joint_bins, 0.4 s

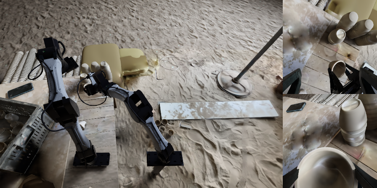R joints 44 134 107 -7 -16 13, 427 274 619, 38 76 -53, 72 -60 -34, 67. L joints 19 112 133 -82 2 -20, 422 348 788, 46 12 -88, 58 -79 19, 85. Camera -187 -48 1427, 57 -3 -82, -2 -100 2

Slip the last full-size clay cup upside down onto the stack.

114 91 52 228 124 208 165 136 136 121 115 187 85 252
